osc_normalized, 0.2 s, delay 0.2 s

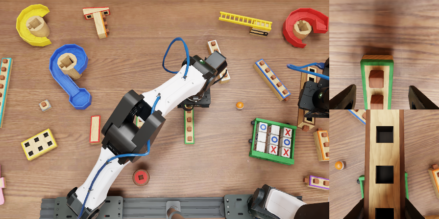R 270 -355 220, 28 -9 -96, -32 -95 0, 31. L 329 -64 36, 0 -2 -100, 0 -100 2, 51. Camera 26 42 910, 31 -2 -95, -1 -100 2

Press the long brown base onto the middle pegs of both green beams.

[0.000, 0.000, 0.000, 0.000, 0.000, 0.000, 1.00, 0.056, 0.066, 0.076, -0.161, -0.080, -0.101, -0.10]
